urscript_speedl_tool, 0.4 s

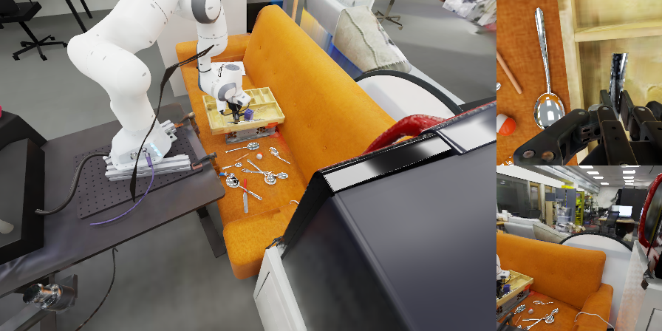R -71 894 958, -1 100 0, -18 0 98, 14. Camera 1038, 0 81 58, 100 0 0

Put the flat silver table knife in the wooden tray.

speedl(in_tool([0.000, 0.000, 0.001, 0.01, 0.00, 0.00]), a=5)
rq_move(185)
